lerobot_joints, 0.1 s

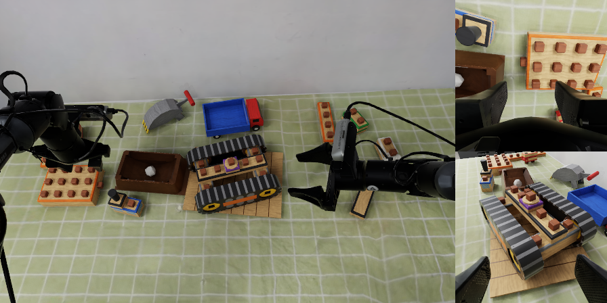R joints -3 110 -47 -89 -63 38, 341 -113 106, 26 88 -41, 96 -28 0, 77. L joints 8 106 -76 4 58 1, 376 349 96, 9 9 -99, -5 99 9, 57. Camera 13 -3 711, 54 5 -84, 1 -100 -5
{"right_j1.pos": -2.7, "right_j2.pos": 109.6, "right_j3.pos": -46.5, "right_j4.pos": -89.2, "right_j5.pos": -62.7, "right_j6.pos": 38.1, "right_grip.pos": 77, "left_j1.pos": 7.5, "left_j2.pos": 106.3, "left_j3.pos": -76.1, "left_j4.pos": 3.6, "left_j5.pos": 58.0, "left_j6.pos": 0.6, "left_grip.pos": 58}

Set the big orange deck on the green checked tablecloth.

{"right_j1.pos": -2.7, "right_j2.pos": 109.6, "right_j3.pos": -46.5, "right_j4.pos": -89.2, "right_j5.pos": -62.7, "right_j6.pos": 38.1, "right_grip.pos": 77, "left_j1.pos": 13.8, "left_j2.pos": 105.3, "left_j3.pos": -74.6, "left_j4.pos": -1.5, "left_j5.pos": 55.8, "left_j6.pos": 11.2, "left_grip.pos": 58}
